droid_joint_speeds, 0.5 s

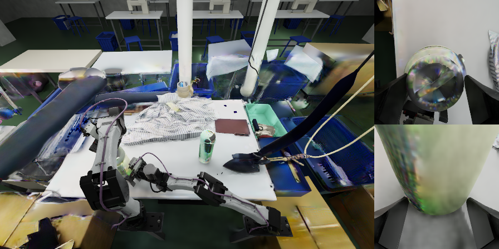R joints 71 166 131 30 0 0, 237 414 31, 32 94 -8, 95 -32 0, 86. L joints 15 88 87 -75 -42 -67, 261 467 218, 0 70 -71, 100 -3 -3, 82. Camera -125 64 853, 66 3 -75, 3 -100 -1

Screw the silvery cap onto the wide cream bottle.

[0.00, 0.03, 0.08, -0.05, 0.00, 0.00, 0.00, 0.00, -0.01, -0.10, 0.01, 0.03, 0.00, 0.53]
